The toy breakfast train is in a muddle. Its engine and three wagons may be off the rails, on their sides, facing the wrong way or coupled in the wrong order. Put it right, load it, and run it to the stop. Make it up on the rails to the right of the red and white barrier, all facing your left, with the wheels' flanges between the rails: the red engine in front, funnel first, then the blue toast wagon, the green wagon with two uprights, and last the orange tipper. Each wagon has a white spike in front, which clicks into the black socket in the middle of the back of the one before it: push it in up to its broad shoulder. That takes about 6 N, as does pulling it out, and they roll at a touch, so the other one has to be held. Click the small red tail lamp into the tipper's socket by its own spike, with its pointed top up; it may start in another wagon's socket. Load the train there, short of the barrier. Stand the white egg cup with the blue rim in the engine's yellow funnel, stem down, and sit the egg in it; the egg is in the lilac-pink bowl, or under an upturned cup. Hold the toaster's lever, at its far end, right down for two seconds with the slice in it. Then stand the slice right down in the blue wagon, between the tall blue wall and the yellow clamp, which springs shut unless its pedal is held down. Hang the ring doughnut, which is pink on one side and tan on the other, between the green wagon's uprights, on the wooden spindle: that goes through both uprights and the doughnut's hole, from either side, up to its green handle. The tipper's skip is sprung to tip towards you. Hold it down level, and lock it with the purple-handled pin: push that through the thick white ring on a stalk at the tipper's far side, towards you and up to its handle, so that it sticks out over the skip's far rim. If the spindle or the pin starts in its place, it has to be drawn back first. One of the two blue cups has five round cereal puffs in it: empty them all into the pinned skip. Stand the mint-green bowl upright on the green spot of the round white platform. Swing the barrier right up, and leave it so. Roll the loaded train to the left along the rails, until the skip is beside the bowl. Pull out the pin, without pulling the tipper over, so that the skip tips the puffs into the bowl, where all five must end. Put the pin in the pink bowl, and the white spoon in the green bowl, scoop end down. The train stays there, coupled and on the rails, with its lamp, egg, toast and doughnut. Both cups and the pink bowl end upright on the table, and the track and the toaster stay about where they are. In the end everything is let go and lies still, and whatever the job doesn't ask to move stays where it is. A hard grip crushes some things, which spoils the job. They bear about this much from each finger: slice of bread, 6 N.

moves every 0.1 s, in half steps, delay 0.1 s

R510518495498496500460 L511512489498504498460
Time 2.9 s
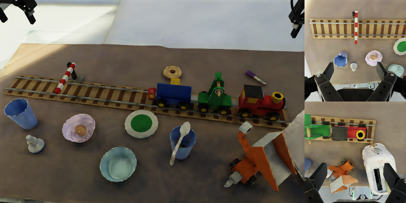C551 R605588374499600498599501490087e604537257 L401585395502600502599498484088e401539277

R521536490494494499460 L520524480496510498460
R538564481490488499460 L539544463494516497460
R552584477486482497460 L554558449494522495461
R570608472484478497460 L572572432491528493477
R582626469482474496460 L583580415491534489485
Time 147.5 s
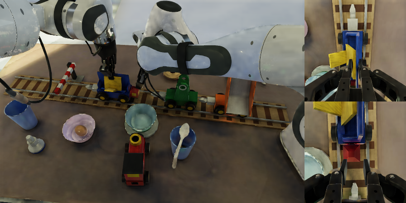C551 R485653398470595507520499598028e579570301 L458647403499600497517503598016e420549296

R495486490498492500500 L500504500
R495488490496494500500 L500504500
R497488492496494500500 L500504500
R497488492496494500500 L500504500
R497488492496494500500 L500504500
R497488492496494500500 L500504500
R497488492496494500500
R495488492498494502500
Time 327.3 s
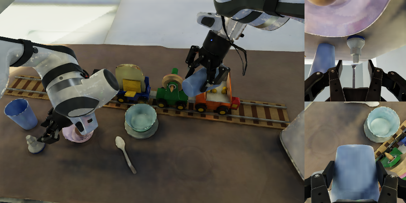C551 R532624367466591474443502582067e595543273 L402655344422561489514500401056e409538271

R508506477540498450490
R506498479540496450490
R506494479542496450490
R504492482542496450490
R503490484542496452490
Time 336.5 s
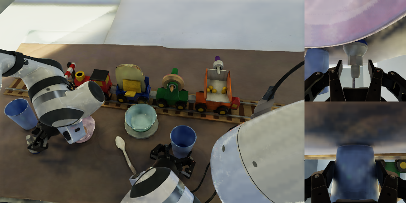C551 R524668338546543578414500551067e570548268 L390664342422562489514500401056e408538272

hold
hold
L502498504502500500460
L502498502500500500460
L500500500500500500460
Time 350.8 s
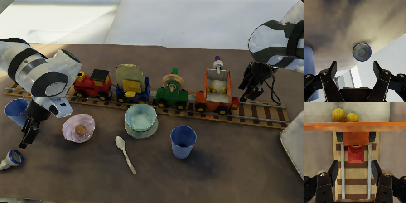C551 R580650380480598503517500598056e596540267 L385659340441567456537474411077e406539277

L515498467492492495500
L515498467492492495500
L515498467492492495500
L515498467494492495500
L515498467494492495500
L515498467494492495500
L515498467494492495500
L515498467494492495500
L512498473494494497500
L508498479496496496500
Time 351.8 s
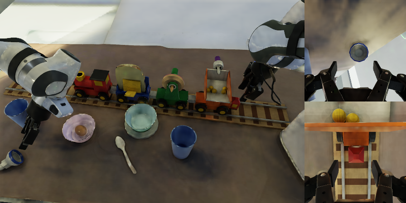C551 R580650380480598503517500598056e596540267 L386659337443567453539472412077e406539277

L505500488
L503502490
L501502492
L501502492
L501502492
L501502492
L501502492
L501502492
L499502494
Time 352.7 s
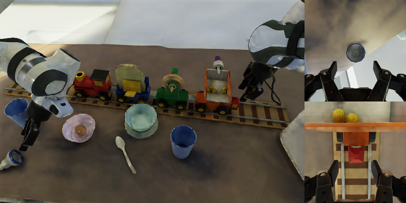C551 R580650380480598503517500598056e596540267 L387659336444567452541471413077e406539277

L500500496
hold
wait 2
L491512491
L483522483
L472534476500502500500
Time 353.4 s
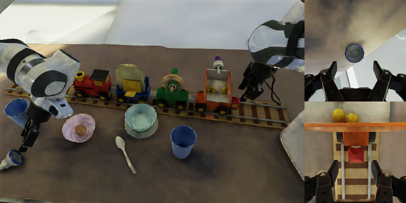C551 R580650380480598503517500598056e596541267 L387659335444567451540470413077e405539276

L466538479
L469534487
L467530493506504501500
L466524499506504501500
L466522503506504503500
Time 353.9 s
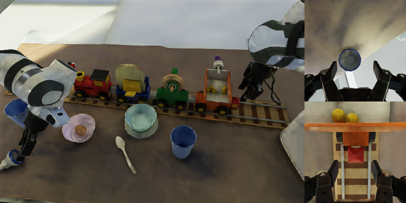C551 R580650380480598503517500598056e596541267 L385665329445566449541467415077e405539276

L468518507506504503500
L468516507508504503500
L469516509508504503500
L468518507508504503500
L468518505506504503500
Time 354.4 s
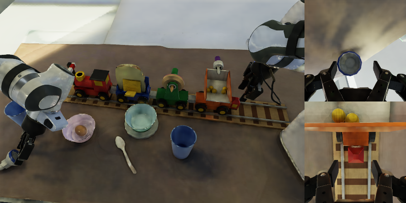C551 R580650380480598503517500598056e596541267 L383667327446567449540467415077e404539276

L471514509506504503500
L475510512506504505500
L477506514508504505500
L477506516508504505500
L477506516508504505500
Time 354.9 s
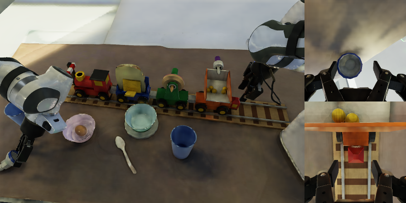C551 R580650380480598503517500598056e596541267 L382668326446567449540467415077e404539276

L477506516508504505500
L479504514506504505500
L479504514506504503500
L479504514506504503500
L479504514506504503500
L479504514506504503500
L479504514506504503500
L483504512506502503500
L489504507506500503500
L494502505
hold
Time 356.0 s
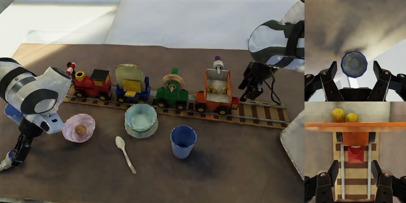C551 R580650380480598503517500598056e596541267 L379669328444567451539470413077e404539276

hold
hold
L498500502502500502460
L498500500500500500460
L500500500500500500460
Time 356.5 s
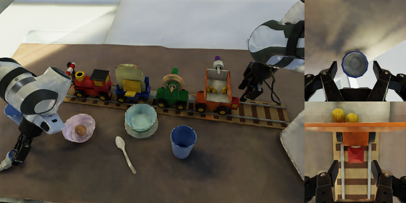C551 R580650380480598503517500598056e596541267 L379669328444567452540471413068e404539276

L500500500500502500460
L500500500500500500460
L500500500500500500460
L500500500500500500460
hold
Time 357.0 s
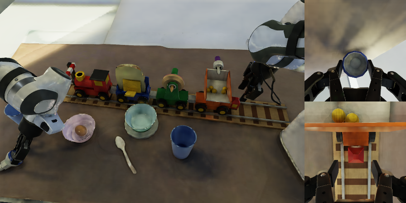C551 R580650380480598503517500598056e596541267 L379669328444567452539471413055e403539276

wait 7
L500480500
L500460500
L502430504502500498490
L504404504
L516380523511498487490
L528364542518498478490
L539352559525496468490
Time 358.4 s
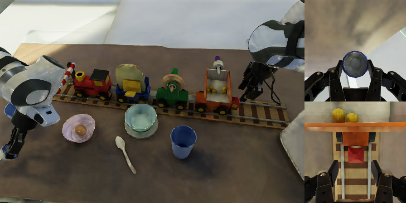C551 R580650380480598503517500598056e596541267 L379658330446571454540474412055e398537267

L548344564531492461490
L561350573532490455490
L567358581532488449490
L579382596532488447490
L584402611530488447490
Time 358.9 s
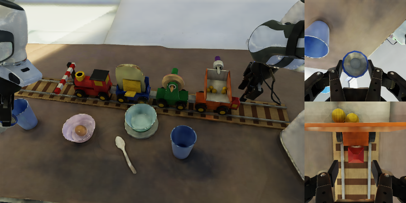C551 R580650380480598503517500598056e596541267 L387631345467590473540488409055e387538251

L594436630530490449490
L601460646530490451490
L606484655528492453490
L608498661526492454490
L611506667524492456490
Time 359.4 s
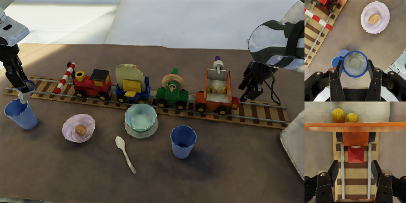C551 R580650380480598503517500598056e596541267 L401619368500600497546497411055e386538251

L609506669524492458490
L603504666525494460490
L600504662523494462490
L586516641519496468490
L575528624518498474490
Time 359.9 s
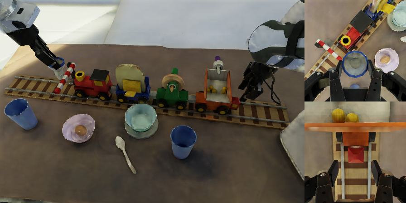C551 R580650380480598503517500598056e596541267 L417619394528595516552499415055e392537264

L556544590511500483490
L541554561505502492490
L532540539504504496490
L529522530502504496490
L528508524502504496490
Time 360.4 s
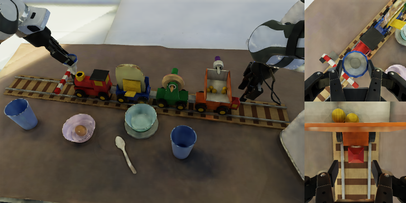C551 R580650380480598503517500598056e596541267 L422626405535591522555500416055e399538274

L528502522502504496490
L528502522502506496490
L528502522502506496490
L528502522502506496490
L528502522502504498490
L530502522
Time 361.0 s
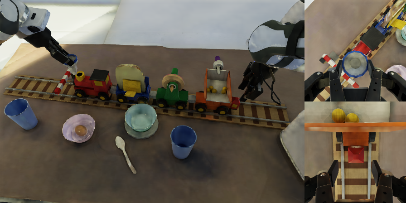C551 R580650380480598503517500598056e596541267 L422627405536591523554500416055e399538274

L526504520
L520506518
L518506519
L518506519
L518506519
L518506519
L518506519
